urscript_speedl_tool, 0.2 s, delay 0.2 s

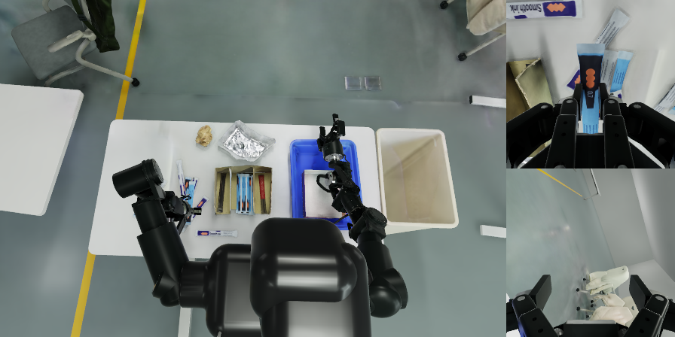R 295 1142 551, -2 14 99, 35 -92 14, 87. L -244 1228 211, 2 99 15, -100 2 5, 20. Camera 1351, 0 95 30, 100 0 0

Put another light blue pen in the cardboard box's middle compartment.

speedl(in_tool([0.000, 0.000, 0.000, 0.00, 0.00, 0.00]), a=5) # right
rq_move(0) # right
speedl(in_tool([-0.094, -0.275, 0.014, 0.03, 0.08, -0.12]), a=5) # left
rq_move(255) # left
